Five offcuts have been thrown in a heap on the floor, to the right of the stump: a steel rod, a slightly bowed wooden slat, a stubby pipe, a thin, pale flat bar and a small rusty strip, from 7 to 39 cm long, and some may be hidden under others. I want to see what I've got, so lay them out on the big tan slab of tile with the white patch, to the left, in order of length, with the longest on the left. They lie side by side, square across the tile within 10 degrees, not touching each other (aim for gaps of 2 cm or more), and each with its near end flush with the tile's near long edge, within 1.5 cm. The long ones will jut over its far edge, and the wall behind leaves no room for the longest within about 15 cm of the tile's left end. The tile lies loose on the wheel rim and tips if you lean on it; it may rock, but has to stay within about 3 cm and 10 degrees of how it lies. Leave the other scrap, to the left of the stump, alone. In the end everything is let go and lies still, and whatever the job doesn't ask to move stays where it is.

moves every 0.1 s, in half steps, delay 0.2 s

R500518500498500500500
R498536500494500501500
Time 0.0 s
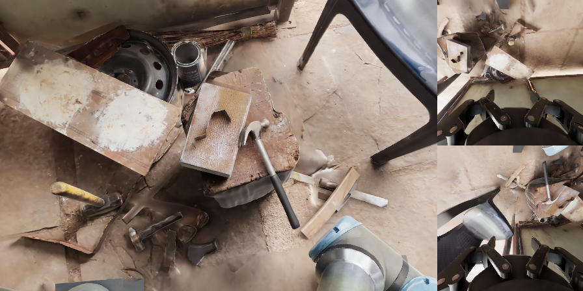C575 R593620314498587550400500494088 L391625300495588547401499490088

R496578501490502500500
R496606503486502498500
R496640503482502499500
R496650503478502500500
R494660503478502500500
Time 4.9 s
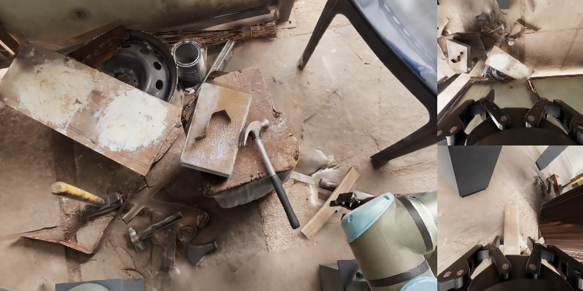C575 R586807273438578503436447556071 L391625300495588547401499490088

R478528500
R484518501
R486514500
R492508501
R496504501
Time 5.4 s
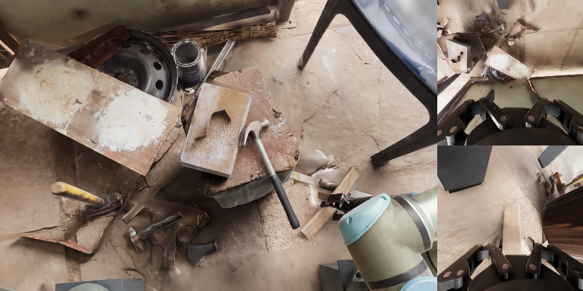C575 R581813273438578502436447556071 L391625300495588547401499490087

R500500500500500500460
R500500500500500500460
R500500500500500500460
R500500500500500500460
R500500500500500500460
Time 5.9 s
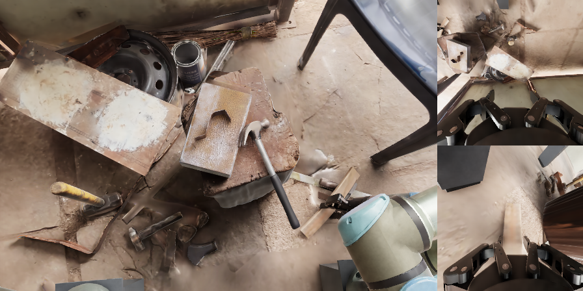C575 R580814273438578502436447555051 L391625300495588547401499490087

R500500500500500500460
R500500500500500500460
hold
R500484498500500502490 L511504502501500496500
R500470498499500504490 L519506505501500492500
R500438500497496509490 L540512509502500486500
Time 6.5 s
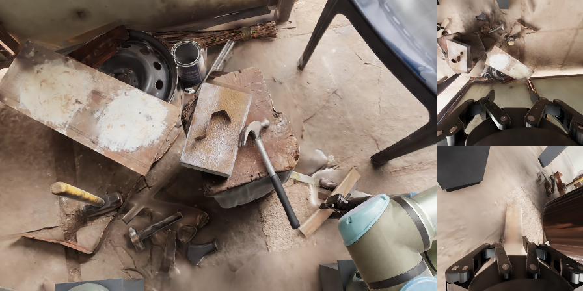C575 R580814273438578502436447556049 L391625300495588547401500490087

R502418500496494511490 L551516512503500481500
R506378497497488519490 L578526517505500471488
R509354492500484524490 L593530521506500464488
R510338496505480530490 L608536525507500458488
R506338497509478531490 L610536526505500459500
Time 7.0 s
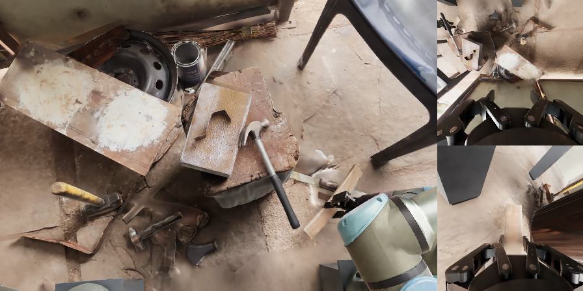C575 R580796273430572497439442554049 L403629303508587549402515490082

R492340512513474530490 L612538526505500457500
R480342524513472528490 L612536526505500459500
R462348541513472526490 L611536524505500457500
R455352546510472523490 L611536524503500457500
R444358554510472523490 L611536524503502457500
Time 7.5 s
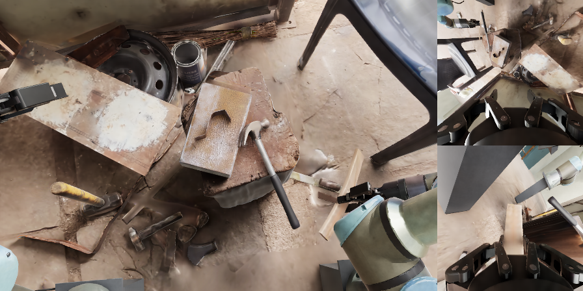C575 R578759275416553487446425537049 L428637309536576553412547492075

R441362557508472521490 L612536526503502459500
R433366562508472523490 L610536524503502459500
R429368563508472521490 L610536524501502457500
R426370565508474523490 L610538524501504457500
R424374566508476523490 L611538524501504457500
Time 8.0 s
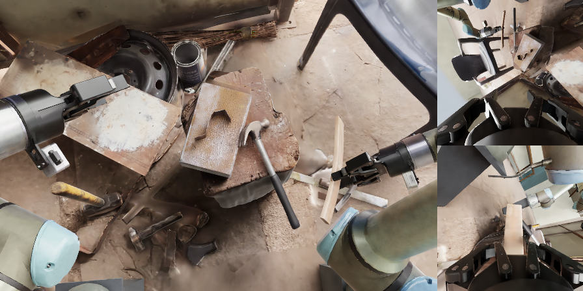C575 R565727287412539471455413521049 L454644315560558555433574495075

R422374566508478525490 L611538524501504457500
R420376566508478525490 L611536524501504457500
R418376568506478525490 L610536524501504457500
R419378570507478527490 L610536524501504459500
R416380569505480530490 L606534525501506459500
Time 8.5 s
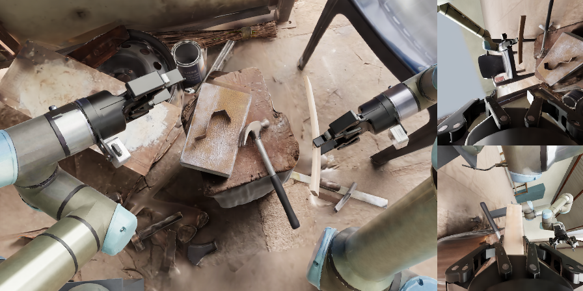C575 R547698302413524456470405509049 L479652321578533553462592498075

R416382569505482530490 L604532525502506461500
R420388566505484528490 L588528520500506465500
R425394563505486528490 L576524516501504471500
R445422546504490522490 L551518512501504480500
R457442534503494516490 L538514510500502486500
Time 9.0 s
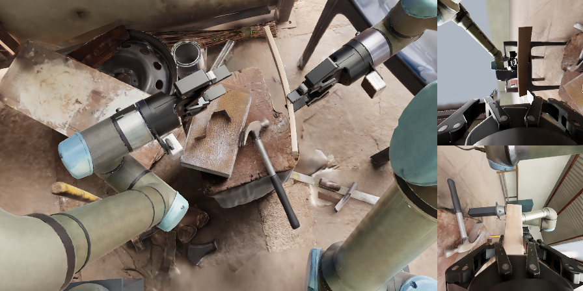C575 R528671318417507444491400502049 L502659326586507550492600500075

R480474515501498506490 L517506505499502494500
R491488508 L508502501
hold
hold
hold
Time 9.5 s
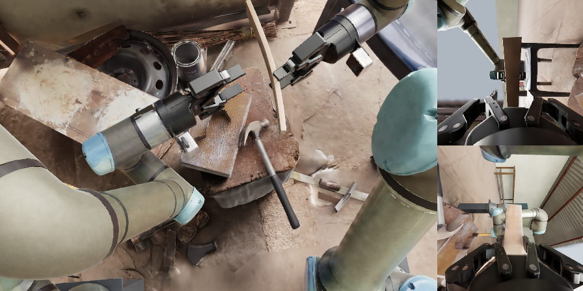C575 R522661323419500441500400500049 L508661327587500549500600500075

L505502507500510500500
L510502512500520500500
L528506524500536498500
L545508529500546498500
L558506531500532500500
L559504523500514500500
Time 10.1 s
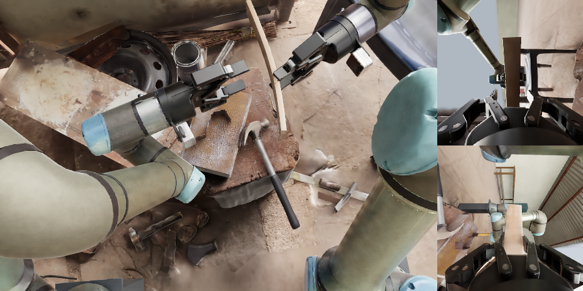C575 R522661323419500441500400500049 L512661329594500535500600500075

L547502512
L534502509
L515502504
L506502501
L500502500500500500460
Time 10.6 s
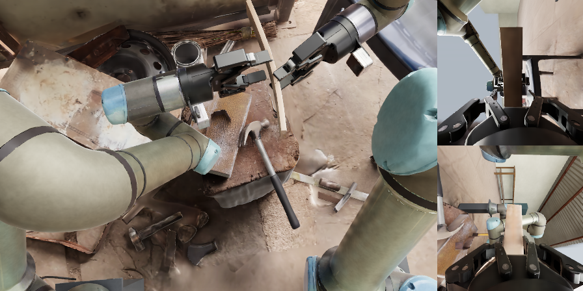C575 R522661323419500441500400500049 L522662334597499525501600500075

L500502500500500500460
L500502500500500500460
L500502500500500500460
L500500500500500500460
L500500500500500500460
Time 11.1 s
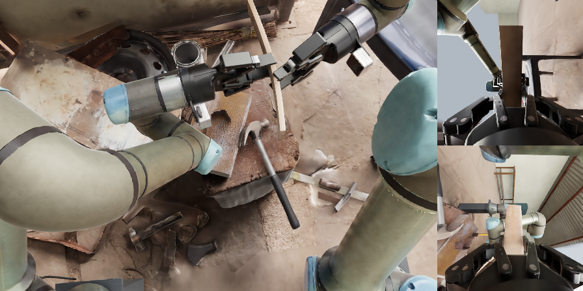C575 R522661323419500441500400500049 L522662334597500525501600500048

L500500500500500500460
hold
R500500500500500500520
R500500500500500500520
R500500500500500500520
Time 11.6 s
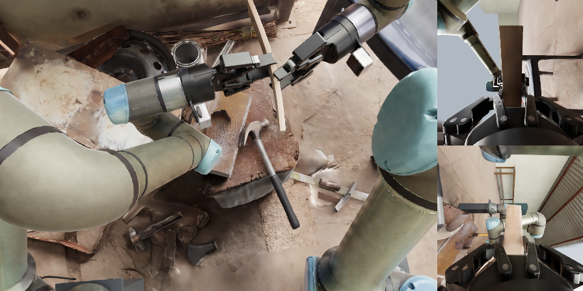C575 R522661323419500441500400500049 L522662334597500525501600500048

R500500500500500502513
R513500506 L485500492500498502490
R525502514 L469500485499498504490
R554524519507500495487 L440502482494490527490
R572544520512500490487 L424504484488482547490
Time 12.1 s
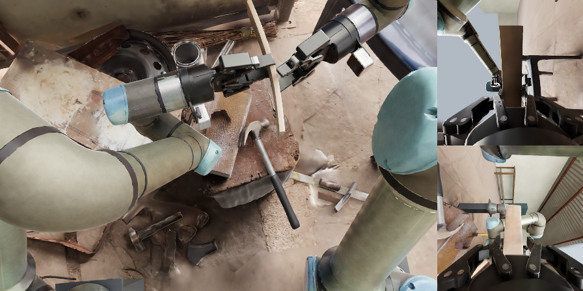C575 R523661324419500441500400500069 L521662333597500525500600500048

R586586506528498483489 L396516495487474569490
R584608490535498478500 L382530510491472577490
R577630475542496475500 L362548525496482576490
R572630472542496473500 L353558531499492567490
R566634469544492472500 L348570538501502557490
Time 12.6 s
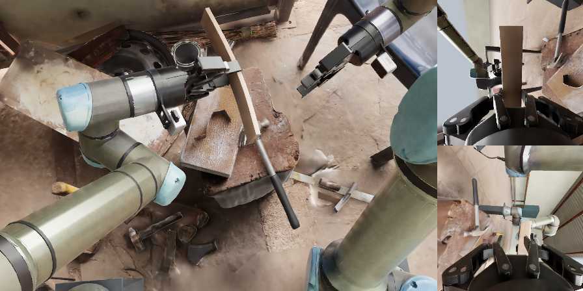C575 R539678325421519442489402482056 L500667332582543538458590489048

R565636467544492472500 L350572537503508552490
R561636467542490473500 L355578541502512546490
R561636467540490473500 L358580538501516542490
R559634466540488471500 L363586539501518540490
R559636466540488471500 L365592539498520539490
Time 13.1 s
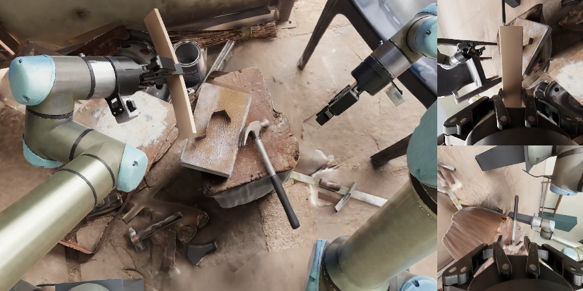C575 R554709318432554450472419449056 L466683340557574536423563492048

R557636464540486471500 L367596541498522537490
R557636466538486471500 L369598540498524535490
R555638464535486470500 L373602540497526533490
R553640467534486470500 L373604540497528531490
R549640465532484470500 L377608539497528529490
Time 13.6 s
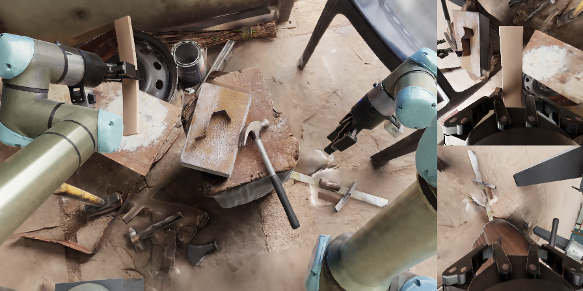C575 R568740310453582466463447424056 L436705349538588528408538506048

R549640465530484471500 L379610539495528529490
R547640466528484471500 L382614536494528527490
R545642466526484471500 L382616536494530525490
R537644469520486474500 L386620535494530523490
R532646472518488477500 L389622537491530522490
